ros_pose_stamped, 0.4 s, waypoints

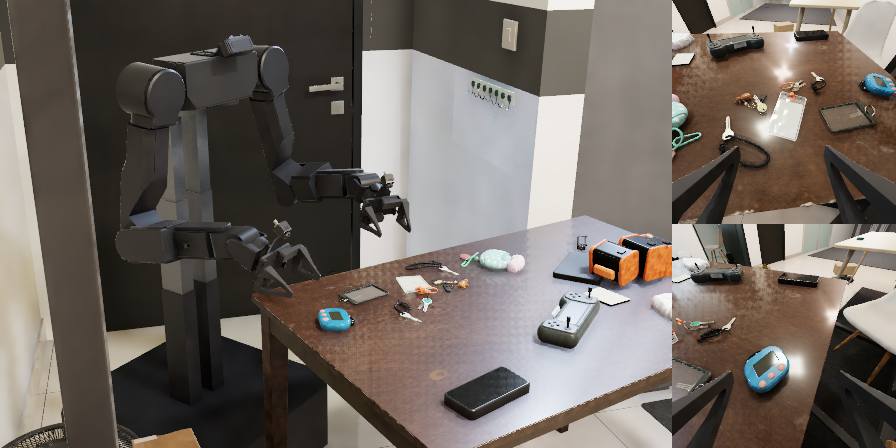R 442 -221 95, 93 2 -37, 1 -100 -2, 99. L 451 159 102, 77 -46 -45, -52 -86 1, 82. Camera 1364 -1482 802, -52 78 -34, 83 55 0
right_pose: {position: {x: 0.4416, y: -0.2209, z: 0.0946}, orientation: {x: -0.829, y: 0.000, z: -0.559, w: 0.012}}
right_gripper: {position: 0.0991}
left_pose: {position: {x: 0.4511, y: 0.1587, z: 0.1018}, orientation: {x: 0.820, y: -0.225, z: 0.506, w: 0.144}}
left_gripper: {position: 0.0815}

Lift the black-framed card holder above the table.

right_pose: {position: {x: 0.4414, y: -0.2223, z: 0.0926}, orientation: {x: -0.829, y: 0.000, z: -0.559, w: 0.012}}
left_pose: {position: {x: 0.4681, y: 0.1071, z: 0.0950}, orientation: {x: 0.775, y: -0.411, z: 0.425, w: 0.223}}
left_gripper: {position: 0.0822}
